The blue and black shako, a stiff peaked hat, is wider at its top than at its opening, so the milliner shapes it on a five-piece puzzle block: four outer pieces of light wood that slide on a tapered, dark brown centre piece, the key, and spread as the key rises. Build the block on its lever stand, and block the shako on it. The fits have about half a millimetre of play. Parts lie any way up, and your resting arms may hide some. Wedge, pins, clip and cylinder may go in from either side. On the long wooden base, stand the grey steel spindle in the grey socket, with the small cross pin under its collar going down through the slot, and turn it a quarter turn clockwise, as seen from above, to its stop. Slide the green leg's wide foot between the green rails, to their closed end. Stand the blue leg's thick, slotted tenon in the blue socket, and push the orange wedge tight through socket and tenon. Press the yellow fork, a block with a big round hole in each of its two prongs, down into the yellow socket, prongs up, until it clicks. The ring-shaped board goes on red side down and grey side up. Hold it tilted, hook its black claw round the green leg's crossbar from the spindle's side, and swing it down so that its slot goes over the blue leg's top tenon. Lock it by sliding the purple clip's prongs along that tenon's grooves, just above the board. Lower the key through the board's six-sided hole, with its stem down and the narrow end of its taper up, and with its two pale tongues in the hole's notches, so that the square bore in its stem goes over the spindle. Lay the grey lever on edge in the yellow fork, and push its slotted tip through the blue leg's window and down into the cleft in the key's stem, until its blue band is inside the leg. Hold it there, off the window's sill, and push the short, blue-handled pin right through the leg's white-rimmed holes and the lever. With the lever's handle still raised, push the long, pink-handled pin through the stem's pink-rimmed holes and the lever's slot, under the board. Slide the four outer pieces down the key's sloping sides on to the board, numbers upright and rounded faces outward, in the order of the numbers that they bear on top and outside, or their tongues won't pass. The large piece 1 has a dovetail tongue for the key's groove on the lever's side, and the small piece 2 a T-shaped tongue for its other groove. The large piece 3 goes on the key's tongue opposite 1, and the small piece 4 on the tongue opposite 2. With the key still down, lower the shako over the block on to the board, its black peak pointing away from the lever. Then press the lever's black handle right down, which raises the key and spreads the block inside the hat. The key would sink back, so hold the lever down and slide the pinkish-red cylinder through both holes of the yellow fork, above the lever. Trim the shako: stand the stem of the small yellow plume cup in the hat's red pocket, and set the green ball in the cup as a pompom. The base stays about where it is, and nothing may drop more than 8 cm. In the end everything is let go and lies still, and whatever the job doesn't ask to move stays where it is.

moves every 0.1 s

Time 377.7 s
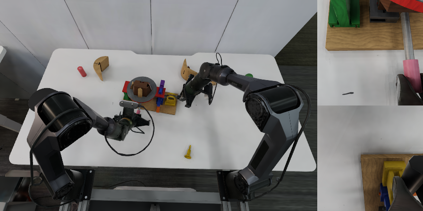C564 R531669342469595506483500401020 L478682323522577560597489480017

L504493513504499499490
L504493514504499499490
L503494513504499499490
L503493513504499498490
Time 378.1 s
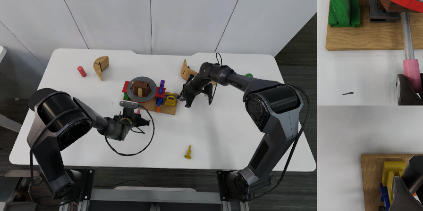C564 R531669342469595506483500401020 L478682323521577560597489480017

L503493514504499498490
L503493514504499498490
L503493513504499498490
L503493513504499498490
L503493514504499498490
L503493513504499498490
L503492513504499498490
L503491514504498498490
L503491513504499498490
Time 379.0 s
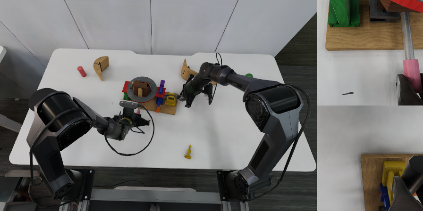C564 R531669342469595506483500401020 L478682323522577560597489479017

L504490513504499499490
L503489513504499499490
L503489513505499499490
L504489514505499498490
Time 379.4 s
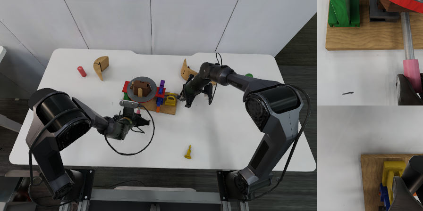C564 R531669342469595506483500401020 L478682323521578559597489480017

L503488514505499498490
L503489515505499498490
L504489515505499498490
L504489515505499498490
L504489515505499498490
L503489515505499498490
L503489515505499498490
L503489515505499498490
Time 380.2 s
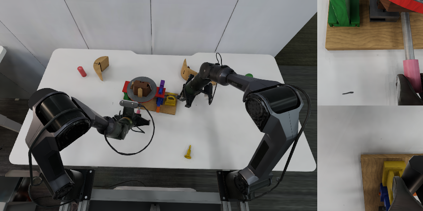C564 R531669342469595506483500401020 L478682323521578559597489480017

L504489515505499498490
L503489515506499498490
L504489515506499498490
L504489515506499498490
L503489515506499498490
L503489515506499498490
L504489515506499498490
L504489515506499498490
L503489515506499498490
L503489515506499498490
L504488515506499498490
L504488514506499498490
L504487513506499498490
L504487513506499498490
L504487512506499498490
L504486511506499498490
L504486511506499498490
L504486510506499498490
L504486510506499498490
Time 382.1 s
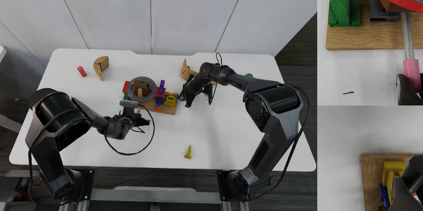C564 R531669342469595506483500401020 L478682323521578559597489479017

L503486510506499498490
L503486510506499498490
L503485510506499497490
L503486510505499497490
L503486510505499497490
L503486509505499498490
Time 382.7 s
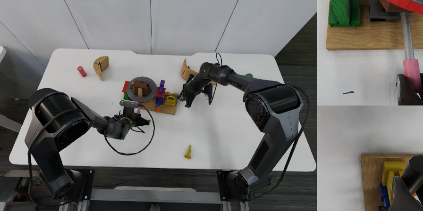C564 R531669342469595506483500401020 L478682323521578559597489480017

L503488509505499498490
L503489509505499498490
L503490508505499498490
L503491508504499498490
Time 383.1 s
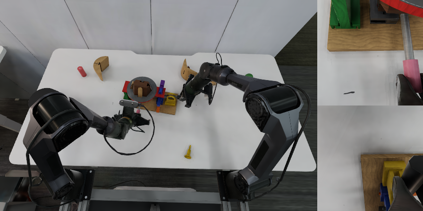C564 R531669342469595506483500402020 L478681323521578559597489480017

L503492508504499498490
L503493507504500498490
L503494506503500499490
L503495506503500499490
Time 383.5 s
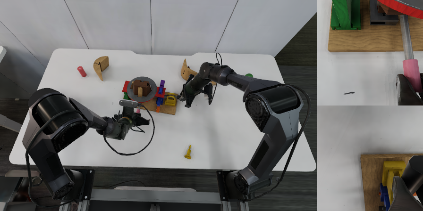C564 R531669342469595506482500402020 L478681323521577560597489480017

L503495506
L503495506
L503495506
L503495506
L503495506
L503495506
L503496505
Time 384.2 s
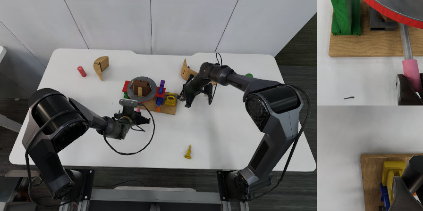C564 R531669342468595506482500402020 L478679324521575562597489480017

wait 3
L501501501
L501502503
L501502504
L501502505
L501502506
